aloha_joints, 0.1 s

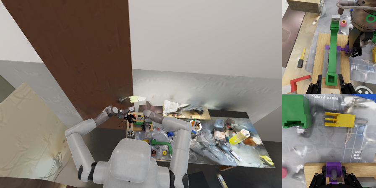R joints 93 17 -121 -75 -10 -37 56, 440 -69 31, 0 0 -100, -9 100 0, 32. L joints -75 44 90 -84 -51 23 -41, 493 48 109, 13 -70 -70, -98 -19 0, 34. Camera -102 -39 1193, 65 4 -76, 8 -100 2
[-1.303, 0.760, 1.573, -1.469, -0.883, 0.403, -0.720, 0.49, 1.628, 0.295, -2.109, -1.312, -0.169, -0.653, 0.981, 0.45]

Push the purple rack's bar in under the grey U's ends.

[-1.303, 0.760, 1.573, -1.469, -0.883, 0.403, -0.720, 0.49, 1.625, 0.286, -2.107, -1.287, -0.168, -0.667, 0.979, 0.42]
